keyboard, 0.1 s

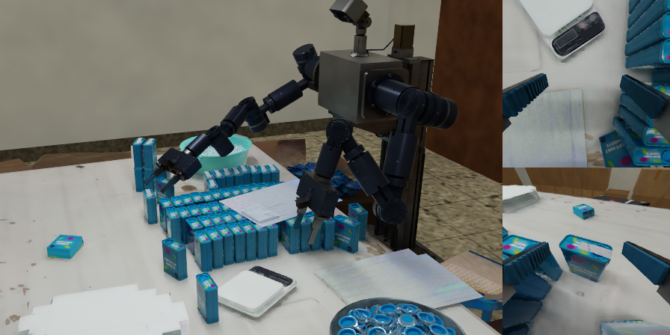R -339 745 1854, -64 47 -61, -69 0 73, 91. L 152 730 1460, -28 95 -10, -32 0 95, 91. Camera 864, 0 34 94, 100 0 0

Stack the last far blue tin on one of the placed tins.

R> f1 s1 L> x1
